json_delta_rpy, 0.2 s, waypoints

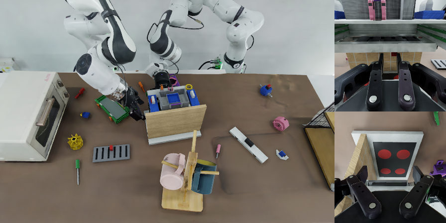R 493 -114 135, -9 49 -87, -98 -19 -1, 81. L 437 -11 121, 99 16 -3, 16 -99 0, 27. Camera 1031 -35 884, -58 3 -81, 1 100 2

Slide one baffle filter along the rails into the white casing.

{"right": {"rotation": {"roll": 0.1, "pitch": 0.1, "yaw": 0.0}, "grip": 0.93}, "left": {"position": {"x": 12.7, "y": 31.6, "z": 3.6}, "rotation": {"roll": 0.4, "pitch": -1.6, "yaw": 0.6}}}
